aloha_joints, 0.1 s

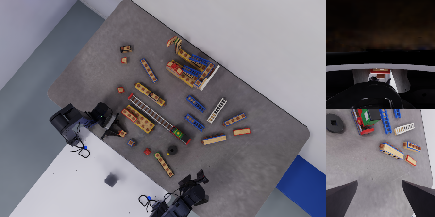R joints -14 53 48 -44 -12 97, 271 -329 183, 65 7 -76, 74 -31 60, 76. L joints -10 103 13 34 66 54, 192 114 19, 8 -94 -33, 100 9 -1, 31. Camera 296 -116 1526, 10 9 -99, 61 -79 -1
[-0.178, 1.806, 0.236, 0.600, 1.154, 0.947, 0.35, -0.251, 0.930, 0.833, -0.768, -0.209, 1.701, 0.86]

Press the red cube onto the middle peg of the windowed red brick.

[-0.184, 1.718, 0.239, 0.513, 1.138, 0.937, 0.00, -0.251, 0.930, 0.833, -0.768, -0.209, 1.701, 0.87]
